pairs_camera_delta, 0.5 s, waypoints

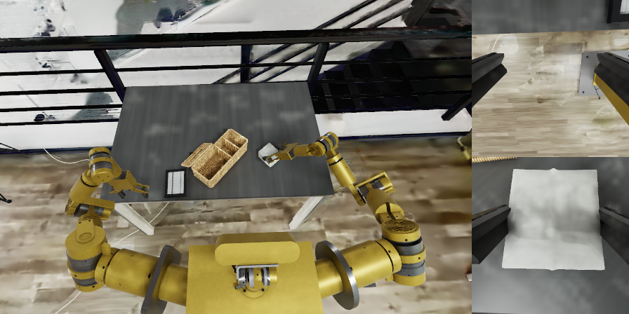R 182 -19 1369, -40 3 92, 74 -58 34, 82. L -460 186 1167, -1 52 86, 100 0 2, 91. Camera 1217, 0 -50 -87

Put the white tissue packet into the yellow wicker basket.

R: position x=+0 y=+0 z=-3 rotation rx=-0.1 ry=+0.0 rz=+0.0 grip=-47 | L: position x=+0 y=+0 z=+0 rotation rx=+0.0 ry=+0.0 rz=-0.1
